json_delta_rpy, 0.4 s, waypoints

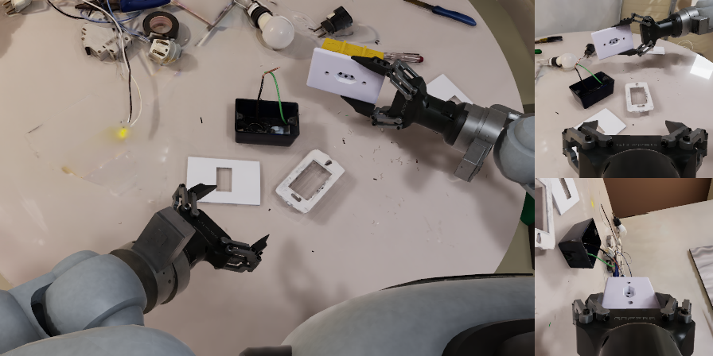R 521 -119 122, 56 81 -17, 22 5 97, 79. L 302 72 109, 56 -62 -55, -75 -67 0, 101. Camera -5 200 850, 42 -20 -88, -10 -98 18

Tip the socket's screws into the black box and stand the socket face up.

{"right": {"position": {"x": 5.0, "y": -68.8, "z": -26.1}, "rotation": {"roll": 24.9, "pitch": 37.9, "yaw": -11.3}, "grip": 0.59}, "left": {"position": {"x": -0.1, "y": -0.1, "z": 0.1}, "rotation": {"roll": 0.1, "pitch": 0.0, "yaw": -0.1}, "grip": 1.00}}
